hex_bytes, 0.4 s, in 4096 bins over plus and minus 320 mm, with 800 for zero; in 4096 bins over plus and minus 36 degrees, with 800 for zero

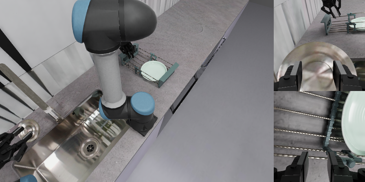R -48 718 785, 28 94 -21, 84 -35 -42, 22. L -447 572 189, 38 22 90, 89 17 -42, 33. Camera 1077, 0 83 56, 100 0 0

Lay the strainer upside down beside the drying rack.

3D759F6E7B8369E146BC9800800800800800800FEF
